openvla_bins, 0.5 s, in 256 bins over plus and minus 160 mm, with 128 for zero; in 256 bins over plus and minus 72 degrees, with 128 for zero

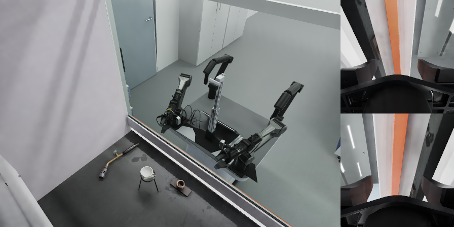R -52 96 1377, -38 74 -55, 4 61 79, 85. L 267 285 1173, -87 43 -25, -13 -68 -72, 85. Camera 1155, 0 -73 -69

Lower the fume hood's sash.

done
